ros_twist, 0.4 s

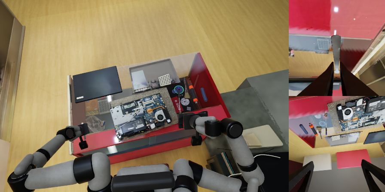R 282 -229 361, 58 8 -81, -6 100 5, 89. L 343 383 61, 35 11 -93, -27 96 1, 11. Camera -15 -18 1162, 47 -1 -88, -5 -100 -2

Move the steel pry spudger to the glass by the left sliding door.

right_twist: {linear: {x: 0.000, y: 0.000, z: 0.000}, angular: {x: 0.00, y: 0.00, z: 0.00}}
right_gripper: {position: 0.089}
left_twist: {linear: {x: -0.013, y: 0.063, z: -0.080}, angular: {x: -0.01, y: 0.01, z: 0.02}}
left_gripper: {position: 0.005}
